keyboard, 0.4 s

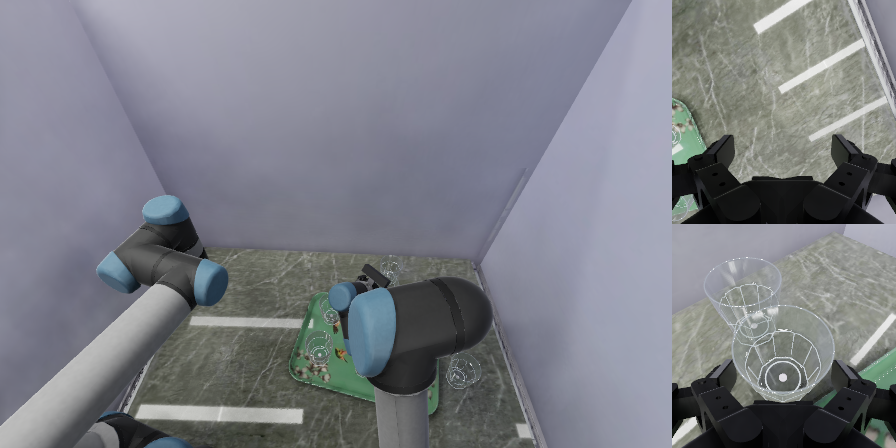R 177 911 586, 54 67 51, 69 0 -72, 85. L -341 704 451, 0 100 0, -86 0 52, 85. Camera 980, 1 71 71, 100 -1 0

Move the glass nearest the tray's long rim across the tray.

R> d7 f9 w7 x1
